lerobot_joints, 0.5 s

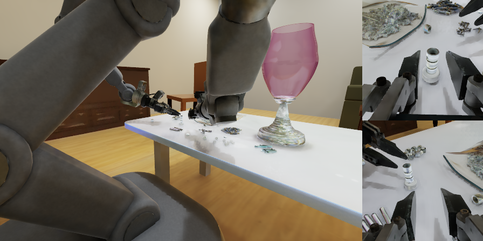R joints -77 65 -7 78 3 22 -18, 267 42 58, 47 81 -34, 87 -50 0, 30. L joints 74 -48 6 -68 -22 -40 32, 277 151 54, 47 -82 -33, -87 -50 0, 29. Camera -287 -452 217, 68 70 -23, 72 -70 0
{"right_j1.pos": -76.9, "right_j2.pos": 64.7, "right_j3.pos": -7.2, "right_j4.pos": 78.0, "right_j5.pos": 3.1, "right_j6.pos": 22.5, "right_j7.pos": -17.5, "right_grip.pos": 34, "left_j1.pos": 73.6, "left_j2.pos": -47.7, "left_j3.pos": 6.4, "left_j4.pos": -68.5, "left_j5.pos": -22.5, "left_j6.pos": -40.2, "left_j7.pos": 32.5, "left_grip.pos": 33}

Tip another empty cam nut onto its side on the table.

{"right_j1.pos": -76.9, "right_j2.pos": 64.7, "right_j3.pos": -7.2, "right_j4.pos": 78.0, "right_j5.pos": 3.1, "right_j6.pos": 22.5, "right_j7.pos": -17.5, "right_grip.pos": 33, "left_j1.pos": 88.6, "left_j2.pos": -43.0, "left_j3.pos": -3.0, "left_j4.pos": -77.1, "left_j5.pos": -23.2, "left_j6.pos": -39.2, "left_j7.pos": 22.8, "left_grip.pos": 33}
